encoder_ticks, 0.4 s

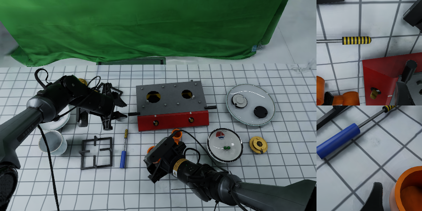R joints 51 109 -42 2 -26 -3, 273 31 27, 48 55 -68, 74 -67 -1, 65. L joints -8 108 -73 -35 48 -80, 399 140 84, 20 -48 -85, 98 10 18, 33. Camera 89 18 676, 49 1 -87, 1 -100 0
2632,3293,1575,2068,1753,2010,65,1953,3282,1212,1646,2590,1139,33

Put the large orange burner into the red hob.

2633,3294,1576,2073,1747,2004,25,1953,3282,1212,1646,2590,1139,34
